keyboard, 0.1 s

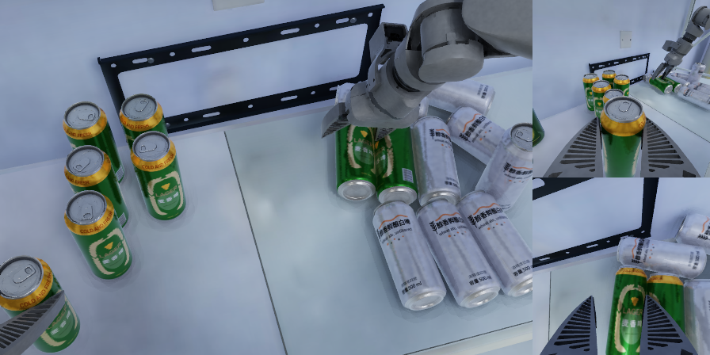R 142 749 623, -19 92 35, 98 17 8, 82. L -282 639 288, 40 40 82, 90 -2 -43, 70. Camera 826, 0 82 58, 100 0 0

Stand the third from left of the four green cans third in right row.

R> a1 f4 w2 k1 L> x41
